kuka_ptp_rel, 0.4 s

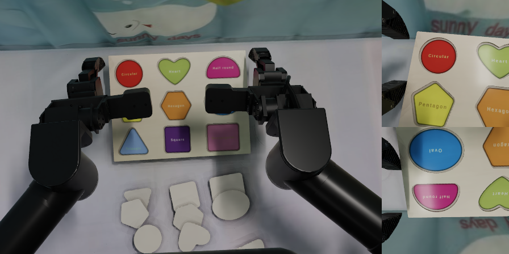R joints -2 -26 40 -106 61 48 50, 416 -175 75, 49 2 -87, 86 -13 49, 66. L joints -10 29 -45 -101 -55 40 -49, 442 149 73, 48 -10 -87, -88 1 -48, 66. Camera 165 -3 1094, 15 -2 -99, -14 -99 0

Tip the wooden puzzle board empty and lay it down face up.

R: PTP_REL {A1 -10.68, A2 4.20, A3 1.12, A4 15.33, A5 -4.78, A6 -3.09, A7 9.45}
L: PTP_REL {A1 -10.75, A2 -6.49, A3 -2.76, A4 17.28, A5 3.67, A6 -3.51, A7 -8.45}
